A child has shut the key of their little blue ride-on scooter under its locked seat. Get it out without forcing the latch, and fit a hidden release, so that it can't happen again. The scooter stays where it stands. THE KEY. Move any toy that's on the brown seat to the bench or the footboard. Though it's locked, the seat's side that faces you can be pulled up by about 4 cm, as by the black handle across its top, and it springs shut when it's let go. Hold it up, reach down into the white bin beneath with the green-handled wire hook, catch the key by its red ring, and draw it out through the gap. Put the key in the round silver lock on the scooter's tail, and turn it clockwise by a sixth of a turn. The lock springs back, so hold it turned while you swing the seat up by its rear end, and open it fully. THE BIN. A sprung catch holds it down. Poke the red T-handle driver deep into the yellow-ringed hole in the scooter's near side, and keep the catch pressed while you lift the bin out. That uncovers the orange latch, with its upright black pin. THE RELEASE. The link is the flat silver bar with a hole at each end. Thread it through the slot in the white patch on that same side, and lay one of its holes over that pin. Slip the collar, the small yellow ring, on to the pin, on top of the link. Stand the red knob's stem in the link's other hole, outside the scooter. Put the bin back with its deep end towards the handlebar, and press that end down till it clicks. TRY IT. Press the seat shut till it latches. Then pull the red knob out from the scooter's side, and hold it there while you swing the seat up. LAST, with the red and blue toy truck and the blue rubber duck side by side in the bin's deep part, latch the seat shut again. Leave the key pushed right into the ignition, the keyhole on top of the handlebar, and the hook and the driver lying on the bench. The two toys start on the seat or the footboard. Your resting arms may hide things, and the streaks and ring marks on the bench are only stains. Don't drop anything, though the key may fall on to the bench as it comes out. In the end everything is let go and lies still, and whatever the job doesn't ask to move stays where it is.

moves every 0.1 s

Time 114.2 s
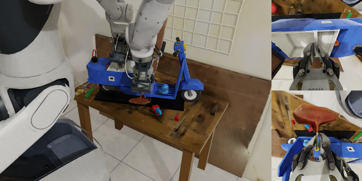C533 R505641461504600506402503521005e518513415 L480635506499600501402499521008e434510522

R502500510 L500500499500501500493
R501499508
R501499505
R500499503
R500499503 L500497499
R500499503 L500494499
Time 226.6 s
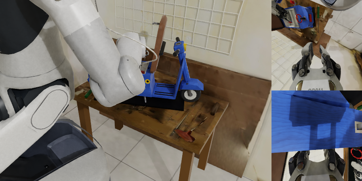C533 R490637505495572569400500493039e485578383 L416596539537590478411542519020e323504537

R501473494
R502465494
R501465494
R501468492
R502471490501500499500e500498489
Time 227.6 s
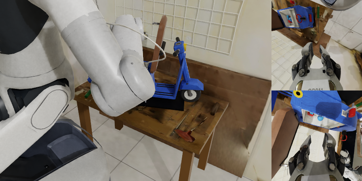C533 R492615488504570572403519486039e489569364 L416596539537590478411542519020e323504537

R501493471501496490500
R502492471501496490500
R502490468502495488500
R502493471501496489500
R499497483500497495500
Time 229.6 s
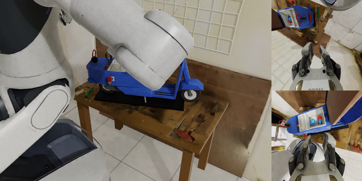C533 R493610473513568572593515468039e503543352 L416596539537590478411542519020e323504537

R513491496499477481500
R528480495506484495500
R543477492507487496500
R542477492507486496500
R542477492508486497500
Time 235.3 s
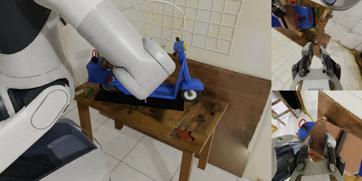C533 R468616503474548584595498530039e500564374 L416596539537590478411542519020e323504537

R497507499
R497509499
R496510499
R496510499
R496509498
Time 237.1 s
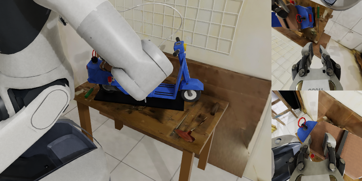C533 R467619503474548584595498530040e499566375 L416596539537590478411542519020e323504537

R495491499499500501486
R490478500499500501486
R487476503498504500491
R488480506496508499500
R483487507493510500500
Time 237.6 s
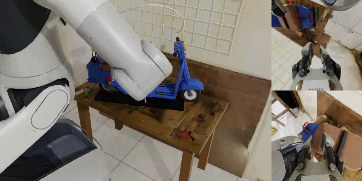C533 R463614504482555581598500521026e498567377 L416596539537590478411542519020e323504537

R481491508491512500500
R479494508491513500500
R478494508491513500500
R478495507491513501500
R479495508491513500500e479515536
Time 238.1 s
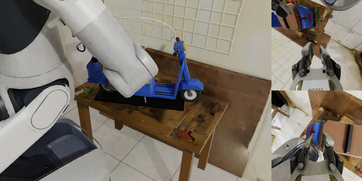C533 R455613507504570571600500495026e492574391 L416596539537590478411542519020e323504537

R482497508490513500500e477514538
R482500508490513501500
R488505508495508500500
R493508509
R499509505499501500500e481510497
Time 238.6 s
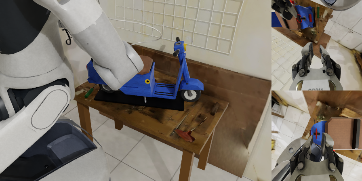C533 R449615510514578562598498480026e483578404 L416596539537590478411542519020e323504537

R499507504e480511494
R499507503
R502506503
R502505503
R501505504e488506496
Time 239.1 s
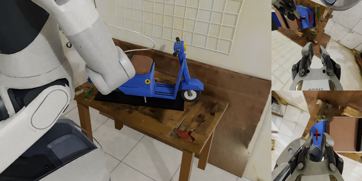C533 R449619512514578561598498480026e478581402 L416596539537590478411542519020e323504537

R501505504e486506495
R500503501
hold
R501498502
R502498502
R502498502
R501498501
R501498501
R501498501
R501498501
R501498501
R501498501
hold
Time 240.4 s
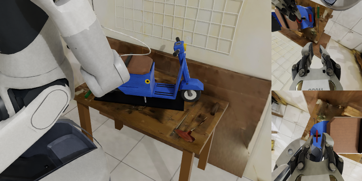C533 R449620512513578561598499480026e475583401 L416596539537590478411542519020e323504537

hold
hold
hold
R500500500500500500474
R500500500500500500474
R500500500500500500487
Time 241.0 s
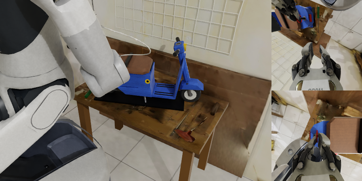C533 R449620512513578561598499480004e475583402 L416596539537590478411542519020e323504537

hold
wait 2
R500492500
R500484500
R500480501
R500480501
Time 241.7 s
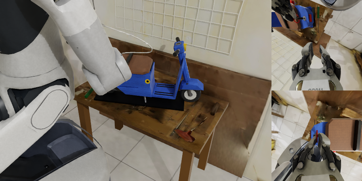C533 R449615512513578560598499480004e476582403 L416596539537590478411542519020e323504537

R503473501e498500505
R506465500e500499506
R516471497
R528479496
R535485493
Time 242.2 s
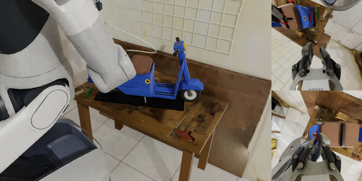C533 R457602510513578561598499480004e480580403 L416596539537590478411542519020e323504537

R523490496
R523490496
R528488493
R536485493e526486489
R524489496e523487494
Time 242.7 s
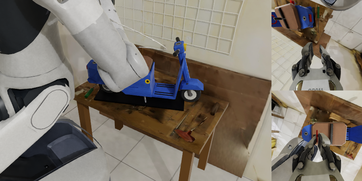C533 R470597507513578561598500480004e488576398 L416596539537590478411542519020e323504537

R526488497
R529487494
R536485493
R524489496e520485491
R524489496e522482491
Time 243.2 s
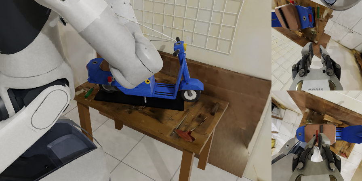C533 R482591504513578561598500480004e497571394 L416596539537590478411542519020e323504537

R530487493
R536485493
R525489496
R525490496e515484490
R529488493e518480487
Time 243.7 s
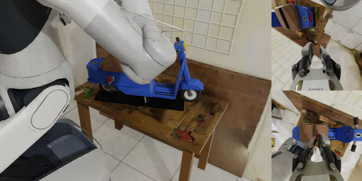C533 R495585501512578561598500480004e503564389 L416596539537590478411542519020e323504537

R538486492
R526490496
R526491496
R530489493e512482488
R538486492e513479486
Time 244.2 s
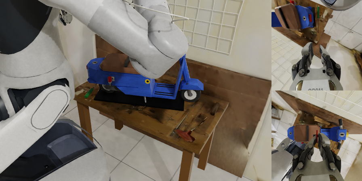C533 R510579498512578561598500481004e509557384 L416596539537590478411542519020e323504537

R526491495
R526495496499501494497
R532496495498500490496
R532497494498501490496
R528500495498501491496e507486494
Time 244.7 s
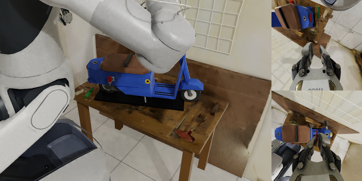C533 R524576496523577560597487480004e511552381 L416596539537590478411542519020e323504537

R524503496498500491496e506487494
R522503496498500491497
R517503497498500493497
R514502497498500495496
R508502498499501497497
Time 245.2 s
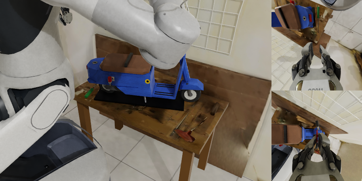C533 R533577494533575558594474480004e513549380 L416596539537590478411542519020e323504537

R505504499
R503507499
R504509498
R504510498e501496497
R504509498e502495497
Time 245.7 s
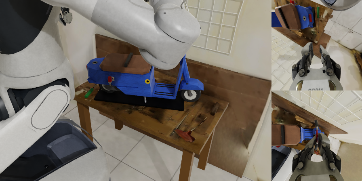C533 R535580494533575558594473480004e513548379 L416596539537590478411542519020e323504537

R503506498
R502504499
R502503499
R501502499
R501502499
R501502499
R501502499
R501502499
hold
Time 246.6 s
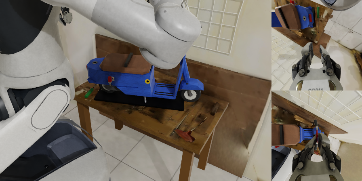C533 R535581494534575557594473480004e513548378 L416596539537590478411542519020e323504537

hold
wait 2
R500504500500500499496
R501507500
R500507500499500499497
R502505499
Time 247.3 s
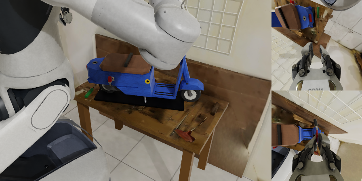C533 R536583494535574557594472480004e513548378 L416596539537590478411542519020e323504537

R501506500
R501507500
R501508500
R501504500
hold
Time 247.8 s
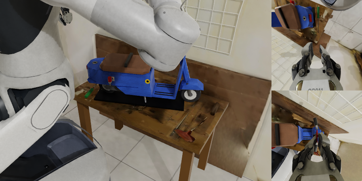C533 R537586494535575557594472480004e513549378 L416596539537590478411542519020e323504537

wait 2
R501502501
R501505500
R502507500
R502507500
R502507500
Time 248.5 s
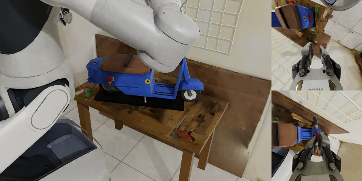C533 R537589494535575557594472480004e512549378 L416596539537590478411542519020e323504537

R502507500
R501504501
R501503500
R501503500
R501503500
R501503500
R501503500
R501503500
R501503500
R501503500
R501503499
R501503499
R501503500
R500503500
R501503499500501500531
R501503500500501500531
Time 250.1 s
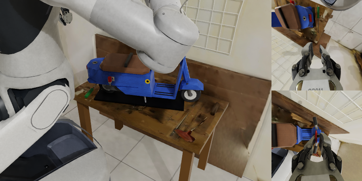C533 R538590494535574557594471479020e512550377 L416596539537590478411542519020e323504537

R499502500499500500523
R499501500500500500506
hold
hold
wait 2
R496490493
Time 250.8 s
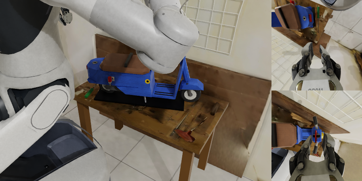C533 R537590493535574557594472479034e512549376 L416596539537590478411542519020e323504537

R491480485
R490478478503499499500
R490481475507498498500
R491491471509497498500
R492496472510496498500
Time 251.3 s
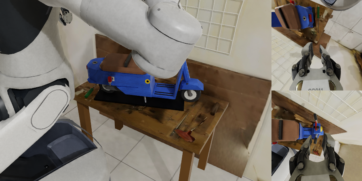C533 R533581482535566566594471479034e509542360 L416596539537590478411542519020e323504537

R493500474509497498500
R495501484504499499500
R496502487503499500500
R497498489505498499500
R498501487503499499500
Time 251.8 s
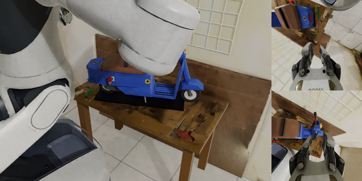C533 R531580474534558574593471479034e504533347 L416596539537590478411542519020e323504537

R496500490503499500500
R497500491503499500500
R497502491502499499500
R497502492502499500500
R497501493503499500500
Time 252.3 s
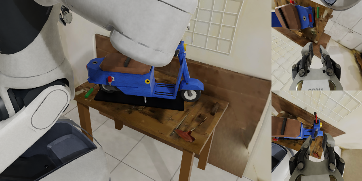C533 R530580470534553578593471479034e501527343 L416596539537590478411542519020e323504537

R498501494
R498502496
hold
hold
hold
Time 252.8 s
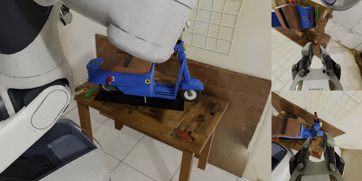C533 R530580469533552578593471479034e501525342 L416596539537590478411542519020e323504537

hold
hold
hold
hold
hold
